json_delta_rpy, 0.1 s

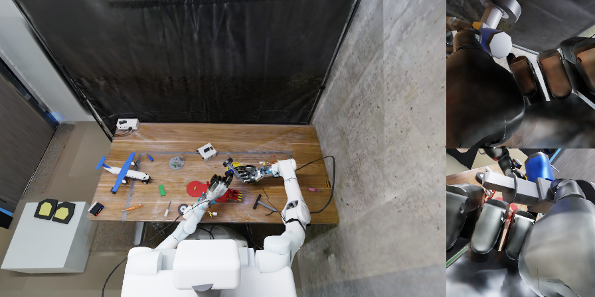R 529 -123 184, -10 93 34, 9 -33 94, 27, tips -27 -143 238, -27 -181 240, -7 -144 142, 13 -146 138, 32 -150 128. L 494 -84 198, 91 -34 -23, 10 -35 93, 45, tips -36 142 233, -37 198 234, -12 152 144, 5 158 133, 24 162 123. Camera -106 -29 1373, 55 -2 -83, -2 -100 2

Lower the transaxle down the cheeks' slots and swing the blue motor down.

{"right": {"grip": 0.00}, "left": {"position": {"x": 2.6, "y": -0.8, "z": -0.6}}}
